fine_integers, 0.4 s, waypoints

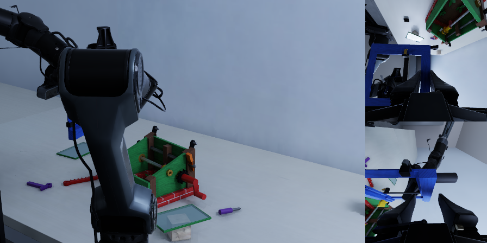R 182 -37 334, 41 91 0, -1 0 100, 55. L 237 1 270, 24 -84 -50, 96 27 0, 22. Camera -577 -894 577, 73 61 -31, 64 -77 0
18190,-3730,33418,4183,19835,19857,5494,23665,133,26983,13190,17453,-7649,2180

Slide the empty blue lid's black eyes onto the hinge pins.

18450,-3347,33721,4236,19891,19906,5570,23670,129,26999,13178,17447,-7653,0
